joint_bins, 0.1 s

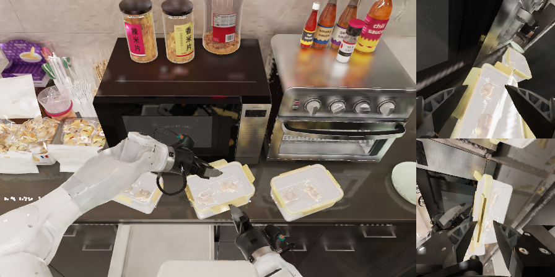R joints -116 -72 76 -133 92 5 -27, 406 -70 70, 88 39 -26, -17 -24 -96, 31. L joints 16 -49 -10 -81 -92 42 -18, 536 -10 104, 25 -78 -57, -71 -55 43, 74. Camera 0 3 854, 66 1 -75, 2 -100 1

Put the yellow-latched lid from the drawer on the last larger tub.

130 132 126 130 120 129 128 106 129 128 129 128 129 126 128 246
